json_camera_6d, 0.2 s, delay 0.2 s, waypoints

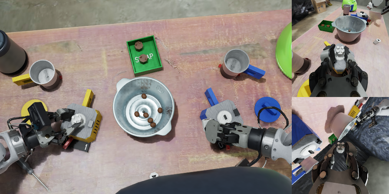R 174 85 947, -84 -18 51, -54 21 -82, 26. L -201 64 984, 85 -38 36, 48 84 -24, 26. Camera 1082, 0 -22 -98
{"right": {"position": [0.174, 0.085, 0.947], "rotation": [-0.038, 0.963, 0.268, -0.538, 0.206, -0.818], "gripper": 0.026}, "left": {"position": [-0.201, 0.064, 0.984], "rotation": [0.215, -0.381, -0.899, 0.481, 0.842, -0.242], "gripper": 0.026}}

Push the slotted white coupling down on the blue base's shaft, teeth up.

{"right": {"position": [0.173, 0.082, 0.945], "rotation": [-0.406, 0.830, -0.381, -0.352, -0.527, -0.774], "gripper": 0.001}, "left": {"position": [-0.202, 0.064, 0.984], "rotation": [0.213, -0.381, -0.900, 0.481, 0.842, -0.242], "gripper": 0.000}}
